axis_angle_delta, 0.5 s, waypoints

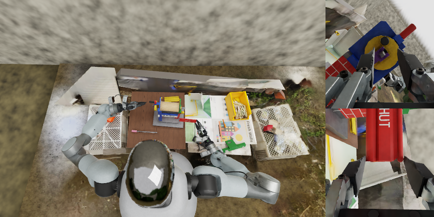R 377 -274 133, 89 44 -7, 11 -6 99, 50. L 474 111 254, 13 -98 16, -65 4 76, 29. Camera 63 -34 1337, 33 1 -94, 3 -100 0

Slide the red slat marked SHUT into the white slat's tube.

right position: 2.0 0.5 0.5; rotation: -0.22 -0.97 0.01 10.7; gripper: 3.7
left position: 0.0 0.0 0.0; rotation: -0.85 0.47 0.23 0.5; gripper: 3.0
